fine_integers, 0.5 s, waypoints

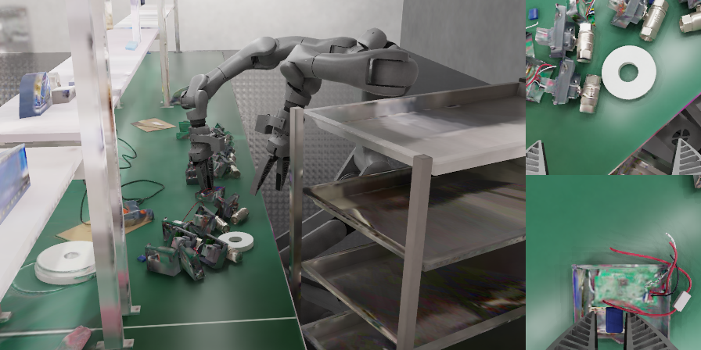R 534 -234 31, -10 6 -99, 55 83 0, 27. L 363 258 209, 30 2 -96, -64 -74 -21, 119. Camera 528 1787 815, -9 -93 -34, -99 10 0
53377,-23354,3062,-8724,-28994,-497,2671,36264,25783,20902,-27864,10821,-4124,11892

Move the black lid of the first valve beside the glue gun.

53052,-22387,7076,-9485,-30789,376,6615,36265,25783,20902,-27864,10821,-4124,11892
